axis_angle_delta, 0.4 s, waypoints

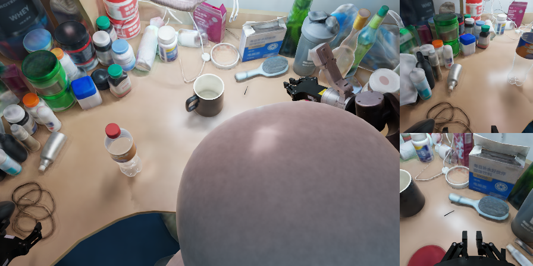R 483 -301 113, 77 32 -55, 37 -93 -1, 14. L 265 440 139, 77 -32 -56, -38 -92 0, 69. Camera 22 83 968, 40 -11 -91, -25 -97 0

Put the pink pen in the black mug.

right position: -3.7 -8.1 -6.2; rotation: -0.30 0.86 -0.41 21.5; gripper: 3.4
